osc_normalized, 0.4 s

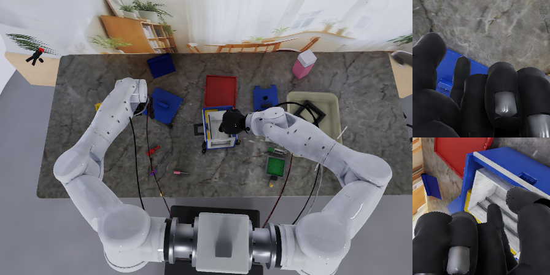R 462 -42 138, 25 -3 -97, -26 -97 -4, 17, tips -6 -131 208, 1 -148 196, -25 -123 111, 3 -113 108, 6 -116 93. L 491 288 120, -35 -57 -74, 60 47 -65, 23, tips 17 138 196, 28 167 187, -4 137 98, 19 125 96, 23 129 78. Camera -14 32 1277, 34 2 -94, 4 -100 0

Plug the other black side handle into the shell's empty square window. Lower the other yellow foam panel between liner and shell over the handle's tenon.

[-0.019, -0.272, -0.056, -0.054, 0.008, -0.296, 0.60, 0.000, 0.000, 0.000, 0.000, 0.000, 0.000, 0.000, 0.000, 0.000, 0.000, 0.000, 0.000, 0.000, 0.000, 0.000, 0.087, 0.276, 0.019, 0.231, -0.236, -0.114, 0.44, 0.000, 0.000, 0.000, 0.000, 0.000, 0.000, 0.000, 0.000, 0.000, 0.000, 0.000, 0.000, 0.000, 0.000, 0.000]
